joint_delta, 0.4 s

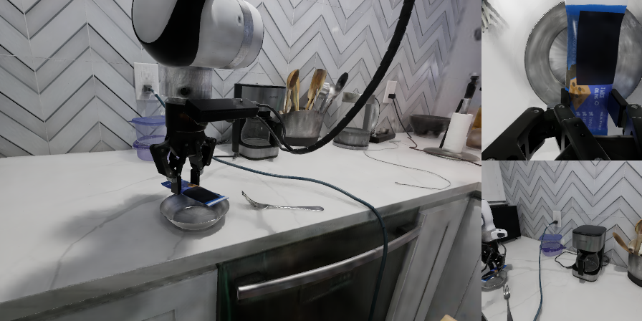R joints 3 -3 15 -132 2 131 -1, 492 159 63, 1 2 -100, -30 96 2, 38. Camera 52 327 269, 79 -53 -31, -54 -84 5

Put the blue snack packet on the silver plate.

R500481506479495510515462
